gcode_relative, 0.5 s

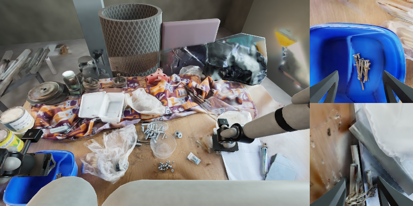R 434 -251 16, 30 -9 -95, -11 -99 6, 41. L 287 454 148, 38 2 -92, 4 -100 -1, 61. Base. Camera 65 60 691, 70 0 -71, 0 -100 0

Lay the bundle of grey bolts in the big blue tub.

T1 G91 G1 X0.0 Y7.5 Z37.8 A4.2 B-0.4 C2.0 S30.8
T2 G91 G1 X1.1 Y-7.3 Z0.0 A-2.0 B-0.2 C-0.6 S54.7
M100 (base) 0.1 0.0 0.1
